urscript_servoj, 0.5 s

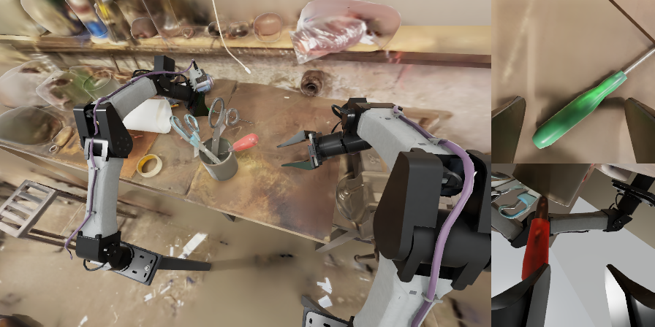R joints 8 127 97 -61 -63 55, 368 -89 132, -14 88 -45, -79 -38 -49, 46. L joints 6 152 134 -39 37 43, 609 292 19, 49 -55 -67, -74 -67 0, 84. Camera 89 -127 590, 44 25 -86, 28 -95 -14
servoj([0.1407, 2.2115, 1.6860, -1.0711, -1.0999, 0.9646]) # right
rq_move(119) # right
servoj([0.1076, 2.6501, 2.3372, -0.6861, 0.6521, 0.7504]) # left
rq_move(10) # left

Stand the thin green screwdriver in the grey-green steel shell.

rq_move(116) # right
servoj([0.1070, 2.6567, 2.3575, -0.7140, 0.6458, 0.7543]) # left
rq_move(98) # left
